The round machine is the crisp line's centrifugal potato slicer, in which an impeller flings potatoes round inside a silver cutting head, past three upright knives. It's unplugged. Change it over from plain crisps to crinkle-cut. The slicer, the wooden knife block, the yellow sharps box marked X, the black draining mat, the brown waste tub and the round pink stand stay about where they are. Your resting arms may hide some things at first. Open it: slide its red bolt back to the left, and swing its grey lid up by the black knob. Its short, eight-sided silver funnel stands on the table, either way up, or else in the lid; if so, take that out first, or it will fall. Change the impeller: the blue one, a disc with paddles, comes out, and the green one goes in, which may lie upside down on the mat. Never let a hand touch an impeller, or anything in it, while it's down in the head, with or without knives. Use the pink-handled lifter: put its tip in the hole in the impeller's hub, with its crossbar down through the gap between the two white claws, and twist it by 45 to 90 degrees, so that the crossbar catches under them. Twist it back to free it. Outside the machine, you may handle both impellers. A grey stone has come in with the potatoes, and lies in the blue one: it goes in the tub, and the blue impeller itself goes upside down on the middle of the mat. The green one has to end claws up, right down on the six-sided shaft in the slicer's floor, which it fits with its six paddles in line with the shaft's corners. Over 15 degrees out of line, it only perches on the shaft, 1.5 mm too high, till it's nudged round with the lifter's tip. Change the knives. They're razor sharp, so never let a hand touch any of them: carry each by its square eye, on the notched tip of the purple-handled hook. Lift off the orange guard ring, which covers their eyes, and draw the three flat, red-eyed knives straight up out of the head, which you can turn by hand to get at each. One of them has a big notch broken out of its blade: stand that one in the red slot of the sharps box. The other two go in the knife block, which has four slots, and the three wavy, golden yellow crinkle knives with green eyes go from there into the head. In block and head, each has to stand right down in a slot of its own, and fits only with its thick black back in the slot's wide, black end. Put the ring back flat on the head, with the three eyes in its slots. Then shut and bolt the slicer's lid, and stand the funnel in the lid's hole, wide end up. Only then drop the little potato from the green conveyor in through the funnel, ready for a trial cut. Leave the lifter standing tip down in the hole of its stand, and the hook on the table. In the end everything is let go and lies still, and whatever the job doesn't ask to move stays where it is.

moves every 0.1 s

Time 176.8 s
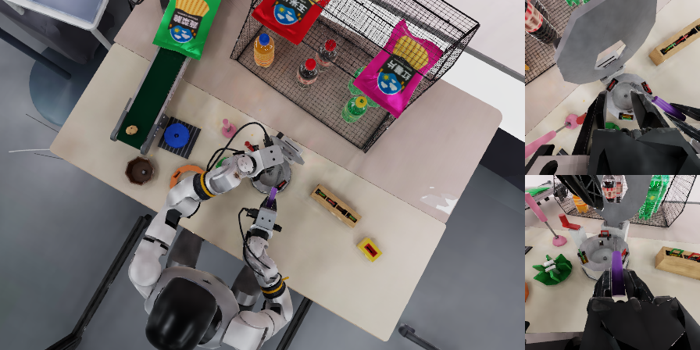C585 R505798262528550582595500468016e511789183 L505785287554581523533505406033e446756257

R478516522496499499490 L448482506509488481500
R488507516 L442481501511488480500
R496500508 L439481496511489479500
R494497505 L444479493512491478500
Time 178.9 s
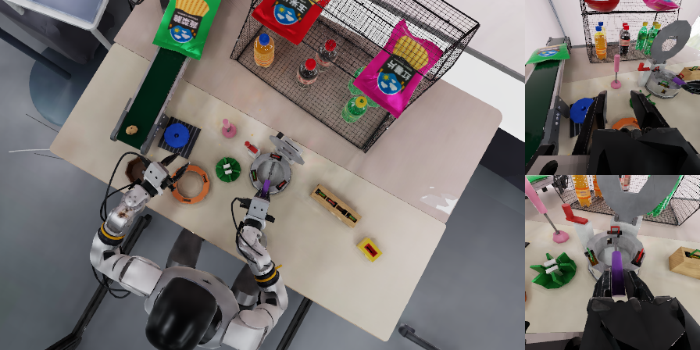C585 R501801267527552581595498469016e508790189 L446780288566530569572500431033e392779221

R502500506
R504501507
R507502507
R505502505
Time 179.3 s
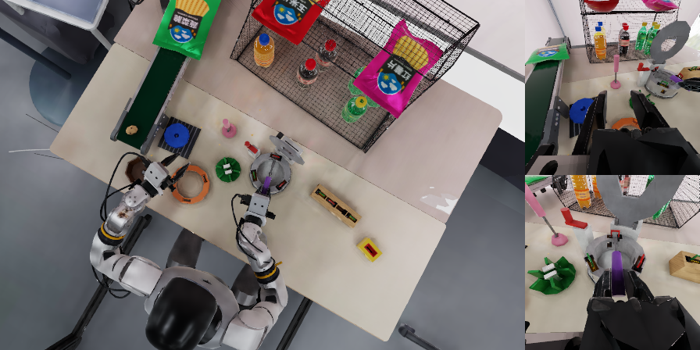C585 R502800269528552581595497469016e508789191 L446780287566530568572500431033e392779221

R504502506
R504502506
R504501505
R503501503
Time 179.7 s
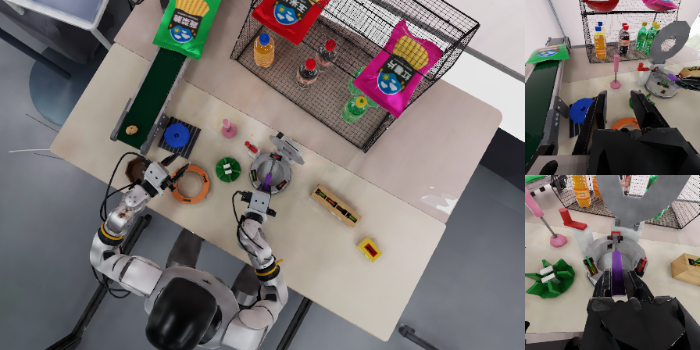C585 R502801271528552581595497469016e508789193 L446780287566530568572500431033e392779221

R503501501
R503500501
R502500501
R503500500
R502500500
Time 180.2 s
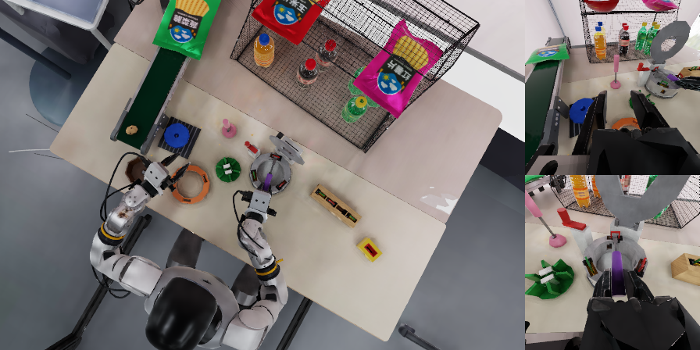C585 R503801271528552580595497468016e508789193 L446780287566530568572500431033e392779221

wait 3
R501500502
R501500504
R501500505
R500500505
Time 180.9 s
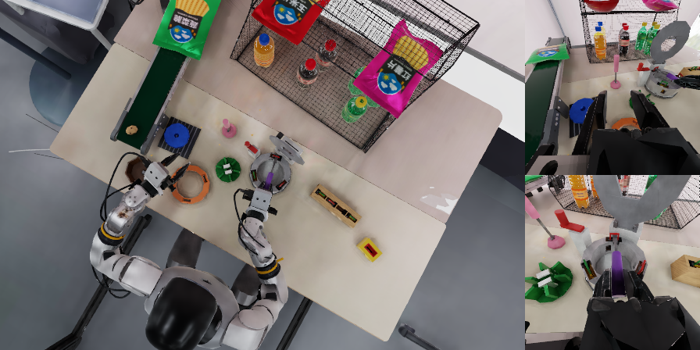C585 R503801272529552580595497468016e508788194 L446780287566530568572500431033e392779221

R500500503
hold
R499496501
R499491501
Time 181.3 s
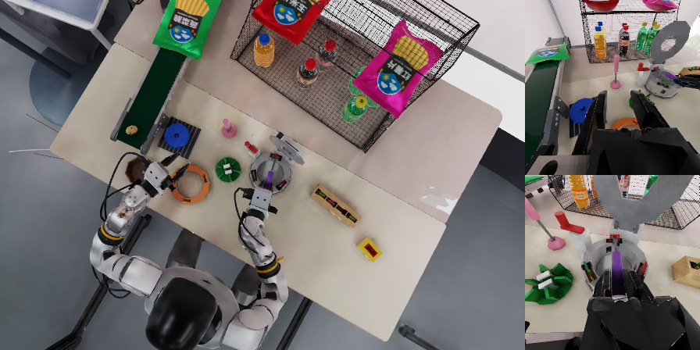C585 R503800273529552580595497468016e508788195 L446780287566530568572500431033e392779221

R499484500
R499479499
R499474499
R499472498
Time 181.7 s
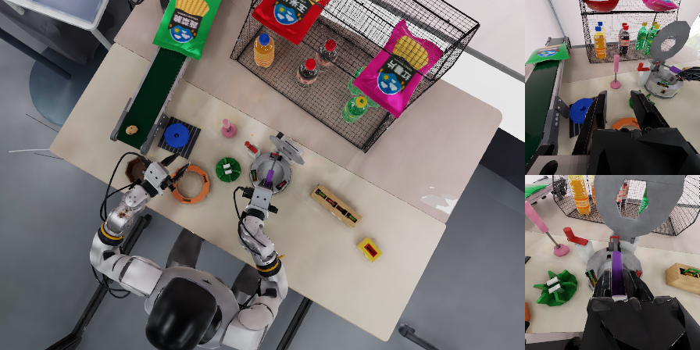C585 R503792273529552580595498468016e508787198 L446780287566530568572500431033e392779221

R498481498
R499492498
hold
hold
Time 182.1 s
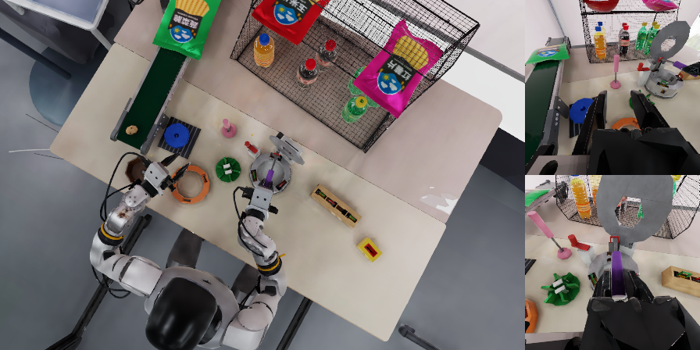C585 R503789273529552580595498468016e507786200 L446780287566530568572500431033e392779221

hold
hold
hold
hold
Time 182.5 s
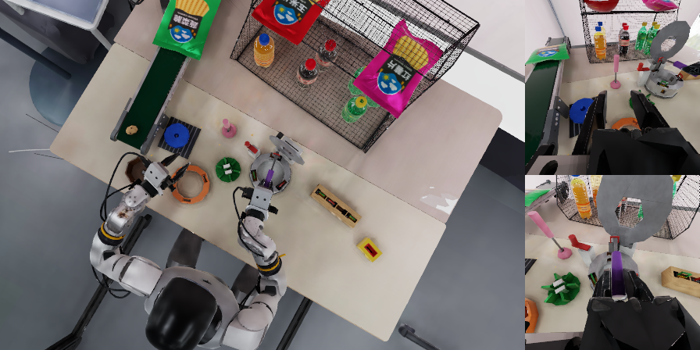C585 R503789273528552580595498468016e507786200 L446780287566530568572500430033e392779221

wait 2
R503499498501501500490
R506499495
R515497487500504500490
R523497481499505500490
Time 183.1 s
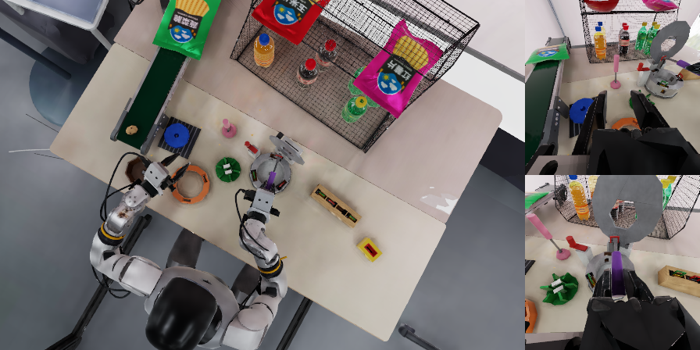C585 R506788271530552580594498466016e508787198 L446780287566530568572500430033e392779221

R529495476500507500490
R532495473500507500490
R529495475500507500490
R530494475500507500490
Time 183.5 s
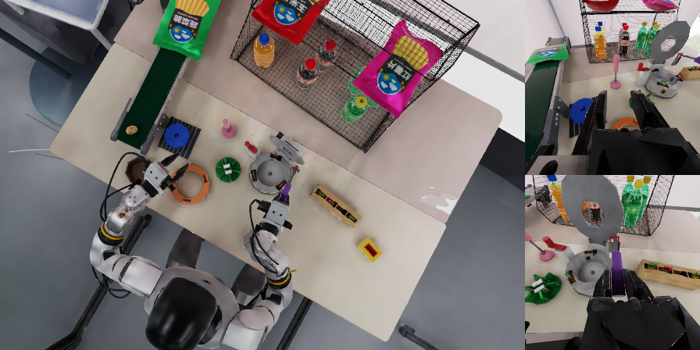C585 R516786262537551578591498459016e512787192 L446780287566530568572500430033e392779221

R530494474500507500490
R530495474499507500490
R530495474500507501490
R531496473500507501490
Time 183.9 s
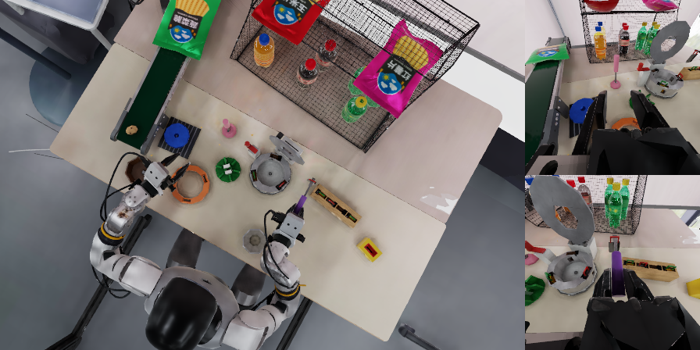C585 R527784253543551574587498451016e515787186 L446780287566530568572500430033e392779221

R530496474499507500490
R530495475500507500490
R531495473500507501490
R531495473500508501490
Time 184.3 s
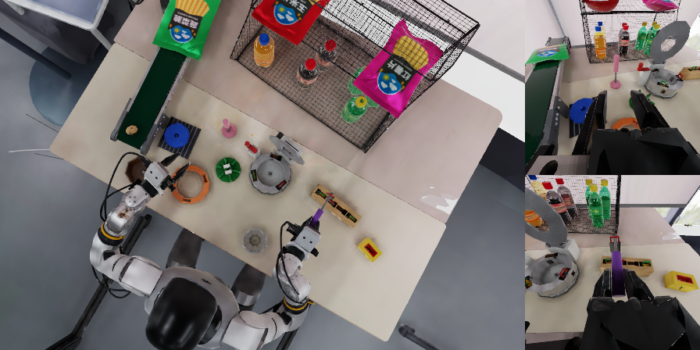C585 R537782244550551570582497444016e519785178 L446780287566530568572500430033e392779221

R528500476500507501490
R525505479500506501490
R524508481499506500490
R518510487499505498490
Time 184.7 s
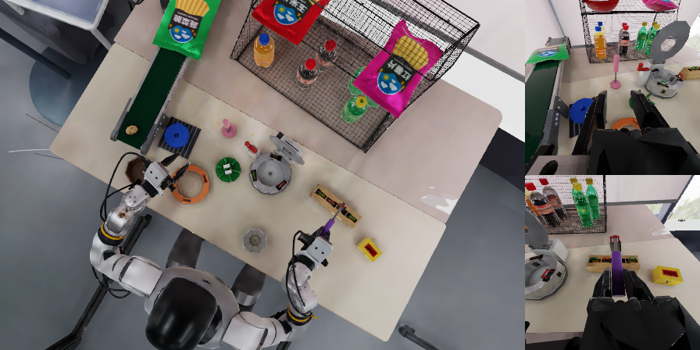C585 R544783238552552568580499440016e518784172 L446780287566530568572500430033e392779221

R510514493499503499490e494501485
R506515495e494501487
R504512497
R504510498
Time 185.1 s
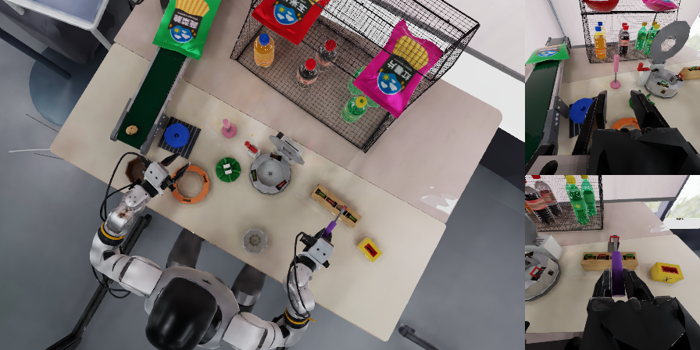C585 R545787237553552567579499438016e516785168 L446780287566530568572500430033e392779221

R503509498
R503510497
R503511497
R504511497
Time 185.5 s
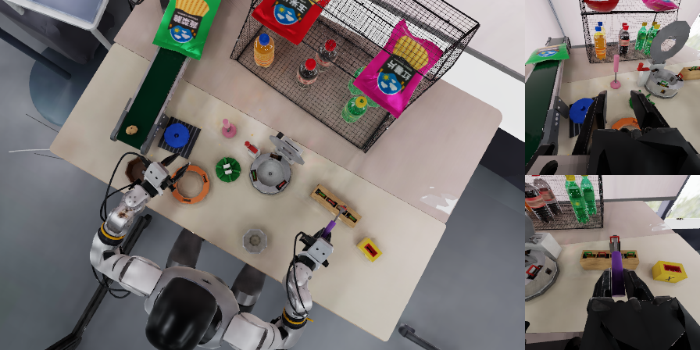C585 R545790238553551567579499439016e515785167 L446780287566530568572500430033e392779221

R503508497
R503506496
R503504496
R503504496
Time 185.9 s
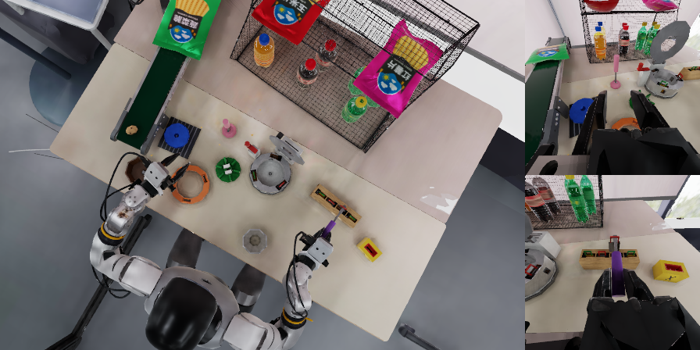C585 R545791238553551567579499438016e515786166 L446780287566530568572500430033e392778221

R503503497
R503503497
R502503497
R501502498
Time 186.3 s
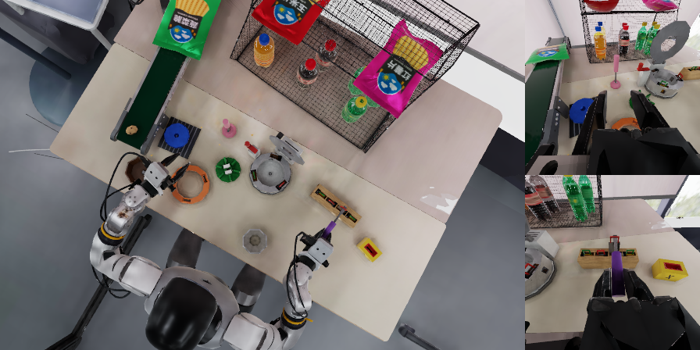C585 R546791237554552566578499438016e514785166 L446780287566530568572500430033e392778221

hold
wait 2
R502499500
R503499499
R502502499
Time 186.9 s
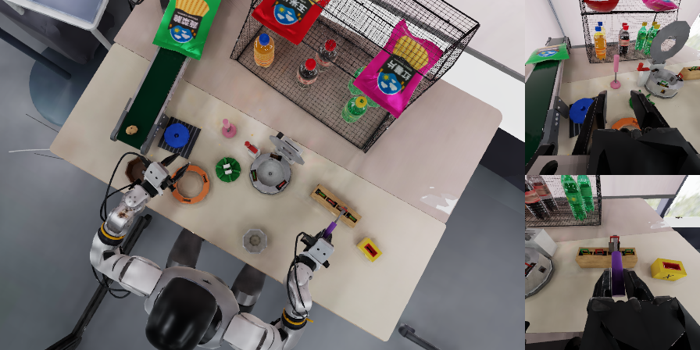C585 R546792237554552566578498438016e515785165 L446780287566530568572500430033e392778221

R502504500
R502506500
R500508501
R499506500
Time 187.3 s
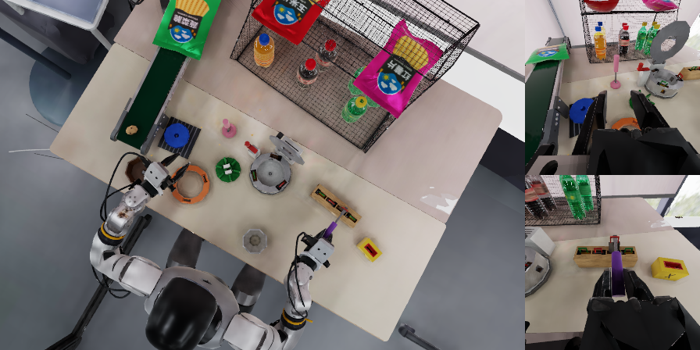C585 R547794237554552566578498438016e514785164 L446780287566530568572500430033e392778221

R500504500
hold
hold
hold
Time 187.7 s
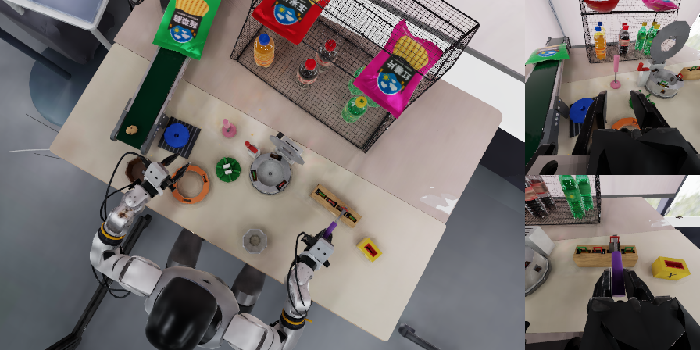C585 R547794237554552566578498438016e513785164 L446780287566530568572500430033e392778221

hold
R499508500
R499515500
R500518500
R501517501
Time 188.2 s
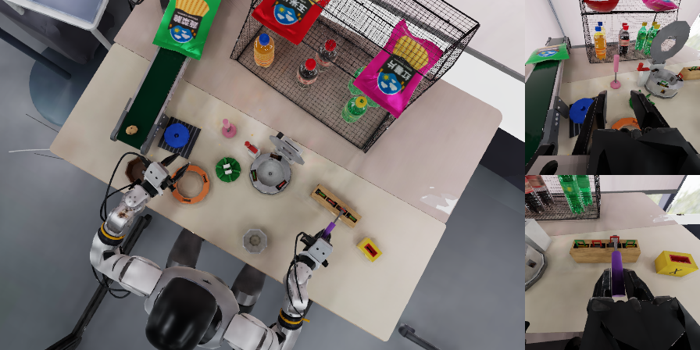C585 R547799236554553566578498438016e512786162 L446780287566530568572500430033e392778221

R501514501
R500512501
R500506501
R500503501
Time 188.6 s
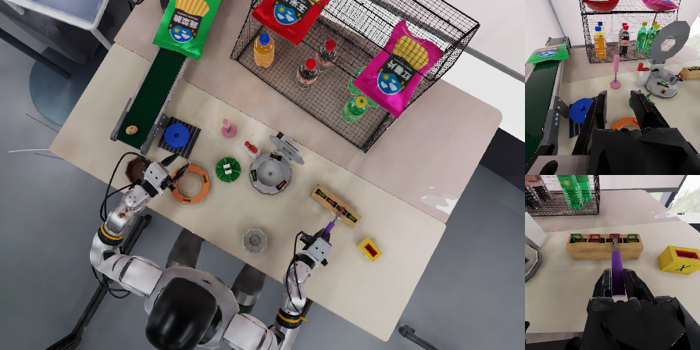C585 R547803236554552566578498437016e510786161 L446780287566530568572500430033e392778221

R500500500
hold
R496499496
R492500491
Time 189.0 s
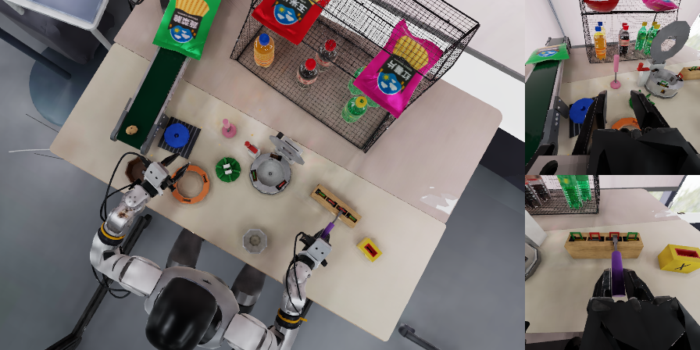C585 R546804235554553566578498437016e510786160 L446780287566530568572500430033e392778221

R489498488
R488496487
R492496492
R497496496
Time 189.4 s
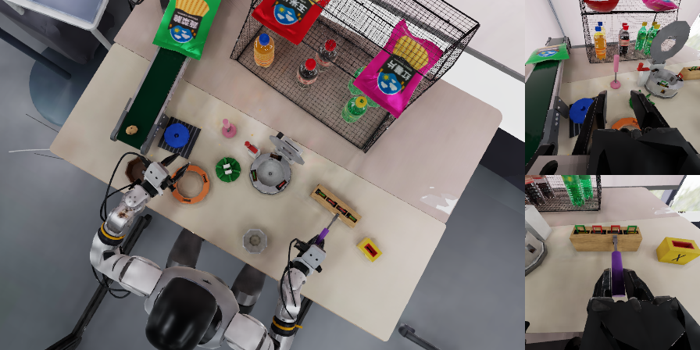C585 R543803232553553566579499438016e507785156 L446780287566530568572500430033e392778221

R500497499
R501497499
R501498500
R501498500
hold
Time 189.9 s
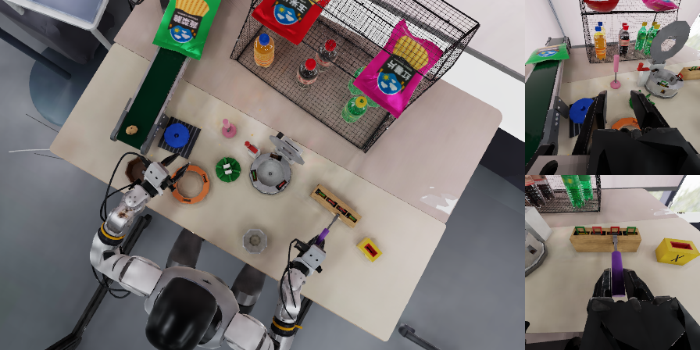C585 R543803232554552566578499438016e507785156 L446780287566530568572500430033e392778221

hold
hold
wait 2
L508500498498506499500
L515500495496511497500
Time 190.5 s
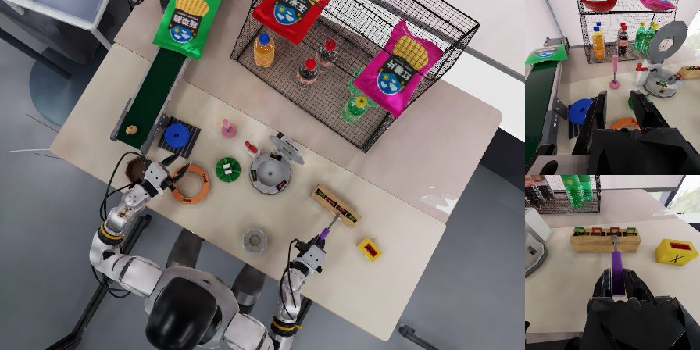C585 R543803232554552566578499438016e507785156 L448779287569531566569499428033e392778222

L530500490490522494500
L540500485487530492500
L545504483486536495500
L545510481486537499500
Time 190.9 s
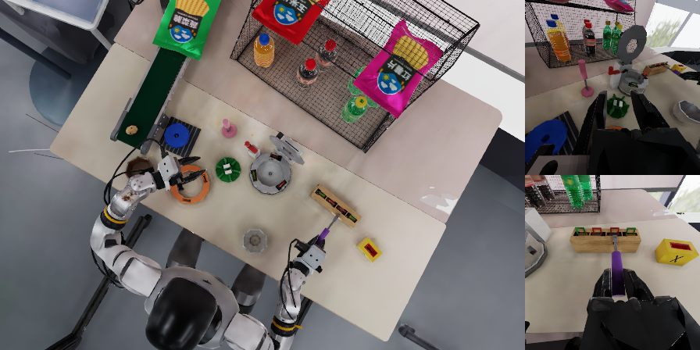C585 R543803232554552566578498438016e507785156 L462778282589531532538485409033e395774233

L545515482490536506500
L545519482493536511500
L544524482498534517500
L542529482501532522500
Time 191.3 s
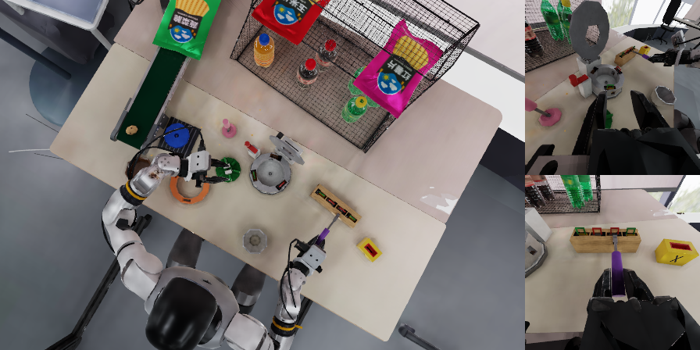C585 R543803232554552566578498438016e507785156 L479782276590543490498482402033e407768249

L542533482507527527500
L541536483510523529500
L539540485516517532500
L538540489521513533500
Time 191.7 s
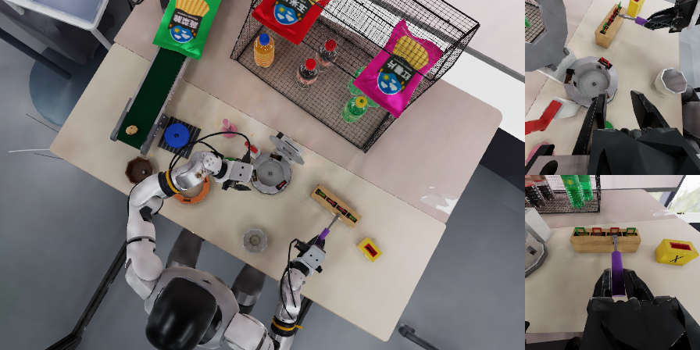C585 R543803232554552566578498438016e507785156 L496793268565571475473491404033e426762258

L530534492519508527500
L520526500517504521500
L509514504510501512500
L506504504506500505500
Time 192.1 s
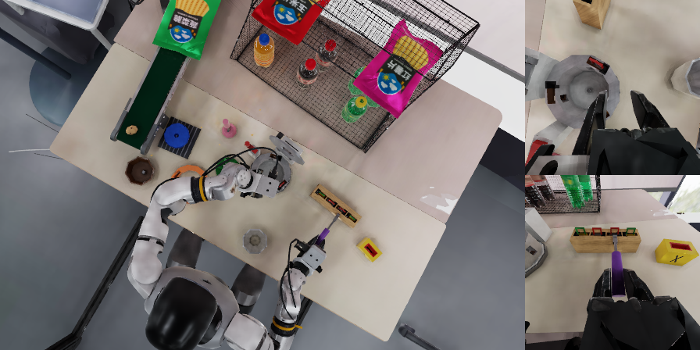C585 R543803232554552566578498438016e507785156 L502803265545587483468498405033e441759258

L502497506504499501500
L505494503503500499500
L505494502
L505494502
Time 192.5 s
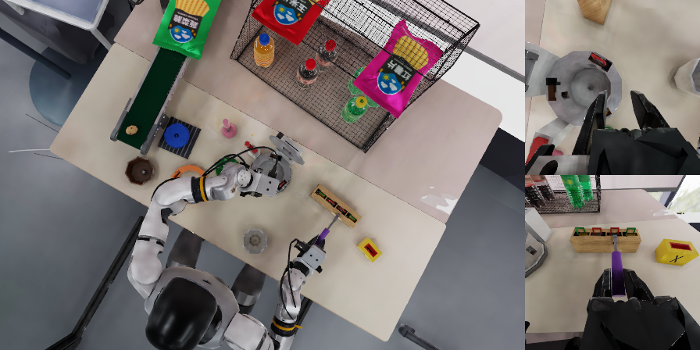C585 R543803232554552566578498438016e507785156 L502803266545588484468499405033e441759258

L504495502
L503496502
L502497501
hold
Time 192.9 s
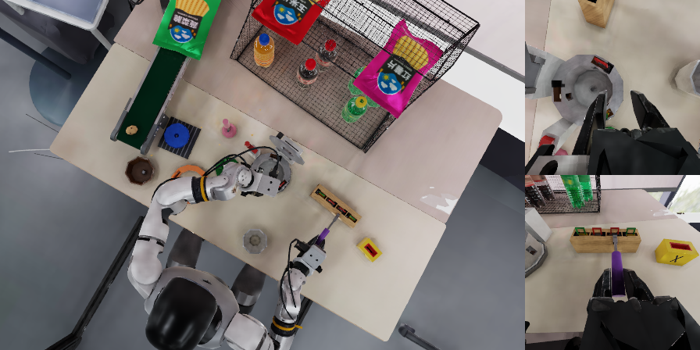C585 R543803232554552566578498438016e507785156 L502802266545588485468500405033e441759258

hold
hold
L503505500
L506510499
L506515499
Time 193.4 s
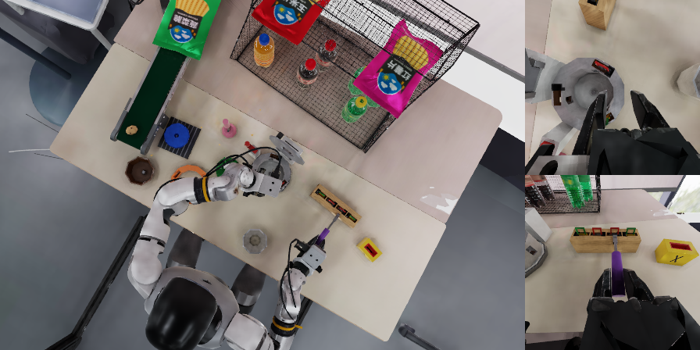C585 R543803232554552566578498438016e507785156 L504803266546588486468501405033e443759258

L503519499
L501515500
L500509499
L498505499
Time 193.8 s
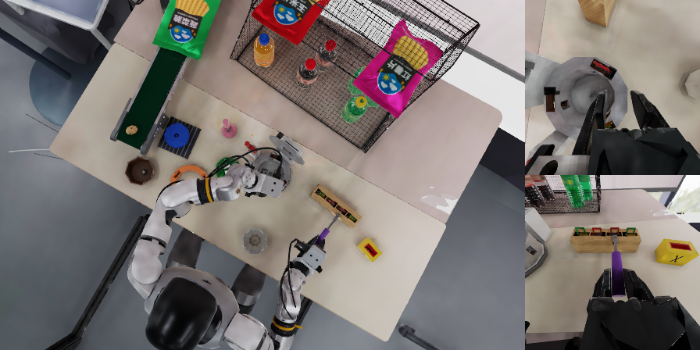C585 R543803232554552566578498438016e507785156 L505806266546588486469501405033e444761257

L498504498
L498503498
L498503498500501501467
L499502499500501501467
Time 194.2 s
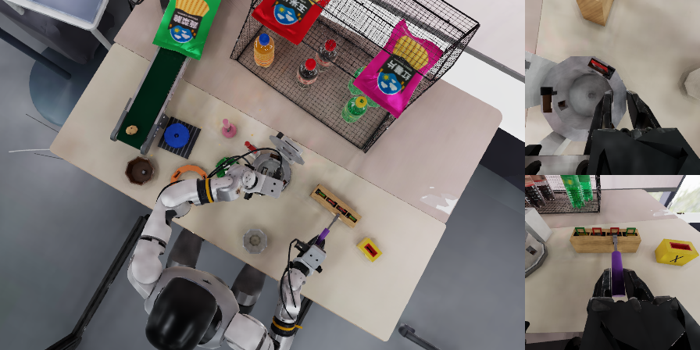C585 R543802232554552566578498438016e507785156 L505807266545588485468501405019e444761257

L499502500500500500481
L499502501500500500483
L500501501500500500483
L500501501500500500482
L499502501500502500490
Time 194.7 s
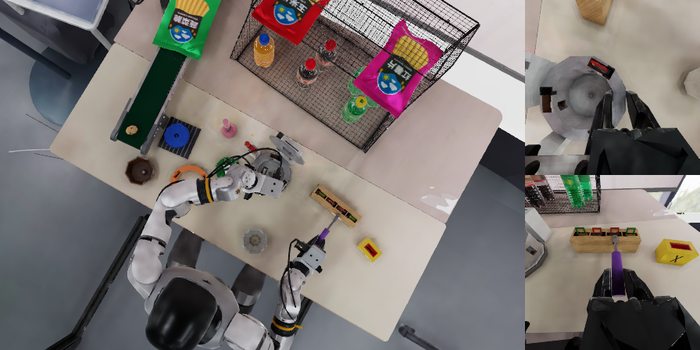C585 R543802232554552566578498438016e507785156 L505807266545588485468500405019e443761257

L498502501500504500490
L495501501501510500490
L493501502501515501490
L492502503501518501490
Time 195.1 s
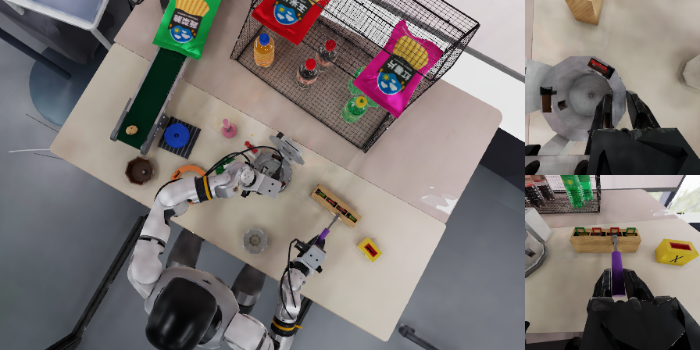C585 R543802232554552566578498438016e507785156 L503807266543588479456500410019e443760258

L492502503500518501490
L492501504500518500490
L492501505501518500490
L492501505501519500490
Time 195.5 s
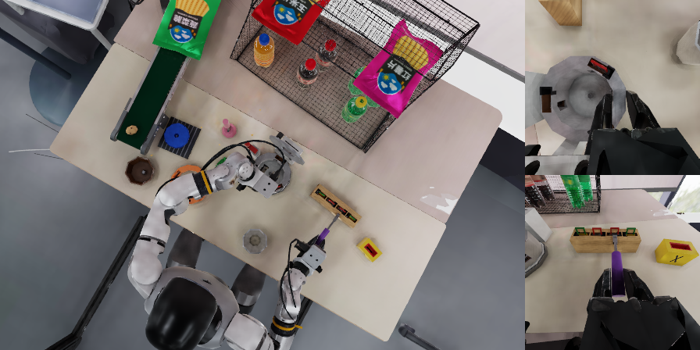C585 R543802232554552566578498438016e507785156 L500807267538588470437500422019e443759258

L493501505501519500490
L495501504501514500490
L496501504501509500490
L498501503501505500490
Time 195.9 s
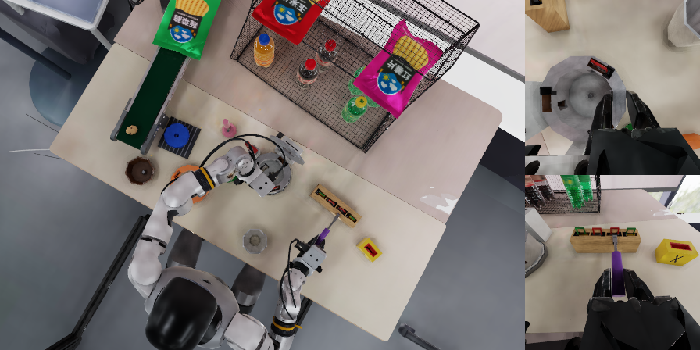C585 R543802232554552566578498438016e507785156 L499807268533588465426501433018e446758257

L499501502
hold
hold
hold
R493500502500494500490 L500501501500499501516
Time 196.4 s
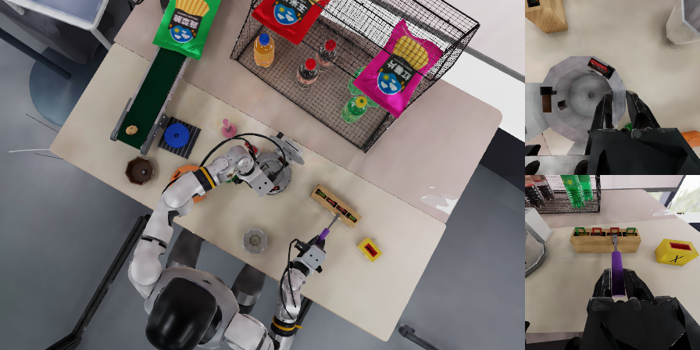C585 R543803232553552567579498438016e507785156 L498807268532588464425501434019e446758257

R487499503500488500490 L500501501500499501516
R474498507500478499490 L498489503500499500513
R464497511500470499490 L496475504
R458497512501465500490 L498477502
